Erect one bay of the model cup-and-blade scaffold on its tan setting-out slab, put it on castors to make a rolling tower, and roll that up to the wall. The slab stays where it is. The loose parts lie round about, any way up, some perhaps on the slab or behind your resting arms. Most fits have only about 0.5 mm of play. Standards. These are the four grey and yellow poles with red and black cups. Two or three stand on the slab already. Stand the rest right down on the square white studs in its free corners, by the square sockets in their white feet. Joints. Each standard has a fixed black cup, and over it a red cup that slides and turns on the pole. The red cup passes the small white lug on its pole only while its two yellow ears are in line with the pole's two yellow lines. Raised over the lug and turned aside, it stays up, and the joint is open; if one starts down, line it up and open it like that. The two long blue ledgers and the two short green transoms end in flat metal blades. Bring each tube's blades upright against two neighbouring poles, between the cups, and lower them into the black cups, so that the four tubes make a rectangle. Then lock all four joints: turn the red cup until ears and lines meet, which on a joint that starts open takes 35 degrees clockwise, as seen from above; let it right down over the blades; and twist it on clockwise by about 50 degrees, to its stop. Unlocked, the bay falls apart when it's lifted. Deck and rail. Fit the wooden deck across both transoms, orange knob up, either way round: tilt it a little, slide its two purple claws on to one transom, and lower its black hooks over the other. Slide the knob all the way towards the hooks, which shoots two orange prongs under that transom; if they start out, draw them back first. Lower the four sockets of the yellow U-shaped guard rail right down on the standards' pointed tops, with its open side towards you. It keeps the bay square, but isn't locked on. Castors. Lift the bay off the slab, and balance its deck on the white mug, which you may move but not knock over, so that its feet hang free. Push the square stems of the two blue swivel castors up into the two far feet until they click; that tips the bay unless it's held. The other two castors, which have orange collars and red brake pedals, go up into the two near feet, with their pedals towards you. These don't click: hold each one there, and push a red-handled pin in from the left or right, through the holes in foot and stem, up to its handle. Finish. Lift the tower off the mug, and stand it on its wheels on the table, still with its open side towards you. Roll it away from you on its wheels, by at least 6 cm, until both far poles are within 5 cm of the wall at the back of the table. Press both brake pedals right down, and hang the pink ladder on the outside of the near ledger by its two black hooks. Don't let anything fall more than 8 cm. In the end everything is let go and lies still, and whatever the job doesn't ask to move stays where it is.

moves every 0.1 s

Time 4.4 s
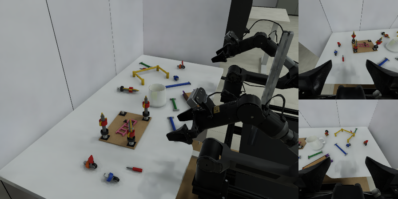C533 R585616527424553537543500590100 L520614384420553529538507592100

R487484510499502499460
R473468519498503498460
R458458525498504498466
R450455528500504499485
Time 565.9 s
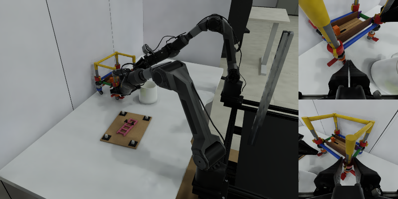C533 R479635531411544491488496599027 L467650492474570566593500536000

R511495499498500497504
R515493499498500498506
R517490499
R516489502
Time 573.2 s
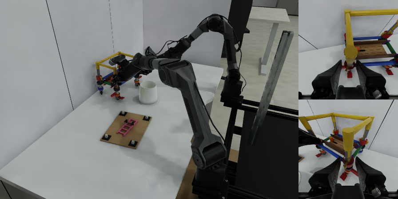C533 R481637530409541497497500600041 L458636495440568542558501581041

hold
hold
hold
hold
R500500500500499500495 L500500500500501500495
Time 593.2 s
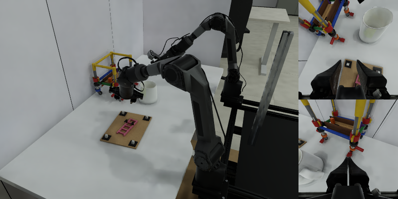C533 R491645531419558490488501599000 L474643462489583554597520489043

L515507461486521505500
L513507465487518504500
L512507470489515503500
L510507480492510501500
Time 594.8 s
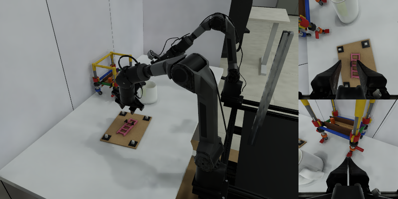C533 R491645531419558490488501599000 L478643446495591541586525455043

L506505494497501498500
L505504495497501498500
L503503497
L502502499
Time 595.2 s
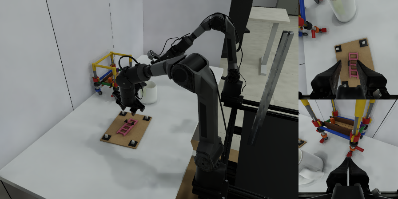C533 R491645531419558490488501599000 L479643445496592538585523453043

hold
hold
hold
L503510503496499495512
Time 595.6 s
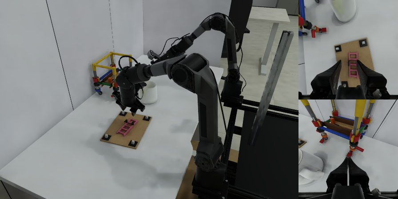C533 R491645531419558490488501599000 L479644444497593538586522454046

L506519506491499491512
L508526509487499488506
L509529510486499488500
L507524509490500491500
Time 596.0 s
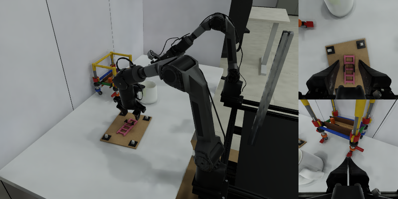C533 R491645531419558490488501599000 L482652446508596525588504454055

L504520508494500495500
L502516508
L501515508
L499510507
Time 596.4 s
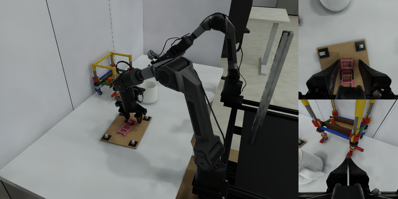C533 R491645531419558490488501599000 L484657447513597521589498453055

L499506506
L499504504
L500504504
L500504504501501500494
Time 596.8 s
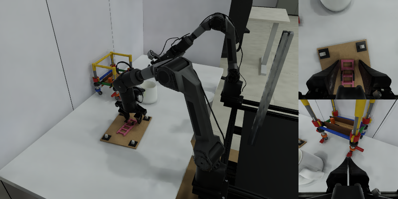C533 R491645531419558490488501599000 L483658447512597521589499454054

L500504504501501500494
L500503503501501500488
L500501503501500500488
L500500502501500500488
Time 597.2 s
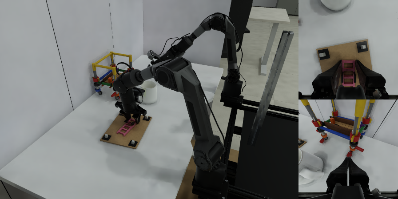C533 R491645531419558490488501599000 L483658448512597521588499453039

L501500501501500500488
L501500501500500500488
L501500501500500500494
L501500500500500500494
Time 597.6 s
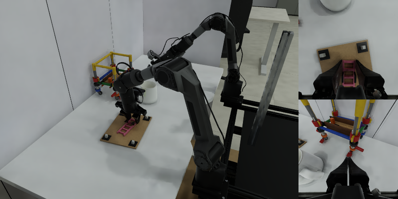C533 R491645531419558490488501599000 L483658448512597521588500453037

L499488499502500501494
L499476498504500503504
L498467498508499507500
L496462498512499512500
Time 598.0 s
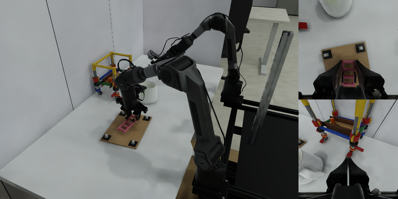C533 R491645531419558490488501599000 L484653448508596526588505453037

L496473498509499509500
L495485499506499506500
L496493498502499503500
L497495498
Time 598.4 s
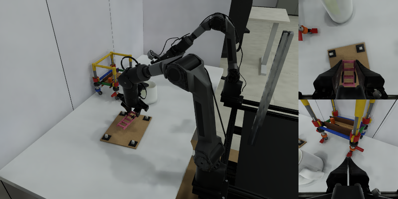C533 R491645531419558490488501599000 L484649448503595532587513453037

L496494498
L496494498
L497495498
L497497499
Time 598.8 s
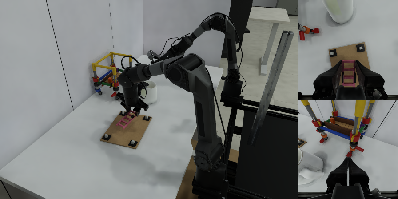C533 R491645531419558490488501599000 L483648448502595533588514454037

L498498499
hold
hold
hold
hold
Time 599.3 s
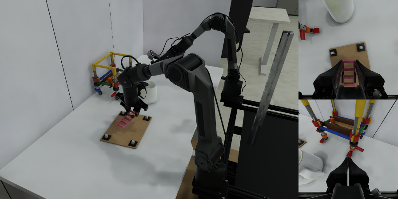C533 R491645531419558490488501599000 L483648448502595532588514454037

hold
R504489490502494503500 L491500499500497505500
R508478480504489506500 L483501497499494510500
R510474476505487507500 L480502496499493512500
R513472471507484508500 L477502495500491515500
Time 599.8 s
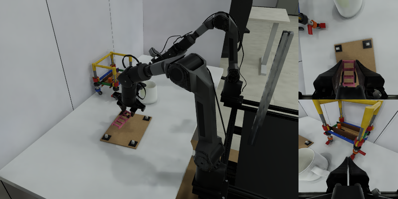C533 R492639527417554485480497598000 L477647447490594531588523460037

R514472468508482509500 L476502497501491517500
R512479472506485507500 L482501499501493514500
R513483469506484508500 L481497503503494515500
R515486466507482510500 L480493505505494518500
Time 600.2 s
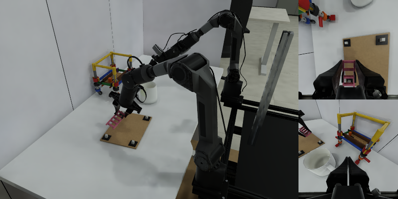C533 R495632519416547474464488593000 L470647446470590531586539468037

R517489461508479511500 L480487511509496520500
R518490459508478512500 L482483515512498521500
R518493460508478513540 L490480521516501519500
R518496460508478513540 L497478526518504517500
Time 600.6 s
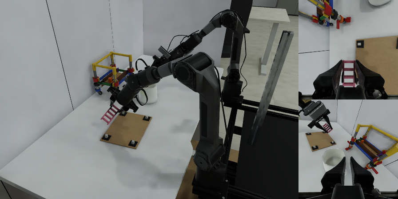C533 R499629507418539457446475580022 L464641450450577541576561477037

R518498460508478513540 L507477531520508514500
R518500460508478513525 L515476533520511511500
R518503460507478512512 L523478532520512508500
R513505472505485507500 L520485523514510503500
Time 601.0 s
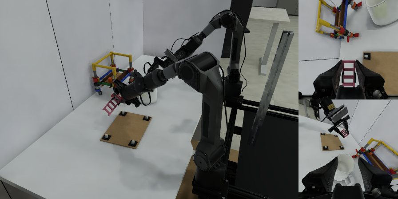C533 R503628497424532444435461565057 L466635458445561558566574485037

R514507473505485506500 L524487523514512501500
R511507480503489504500 L520492517510510500500
R514510475505487506500 L528491519511512498500
R516512470506484507500 L536490521512514497500
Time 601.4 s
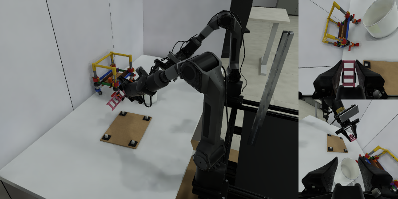C533 R506629489430528434430451553057 L473630465452551572563577487037

R515511473505486506500 L534492518511513497500
R515512472505485506500 L538493517510515496500
R516513471505484507500 L541494516510516494500
R515512473505485506500 L538495514508514494500
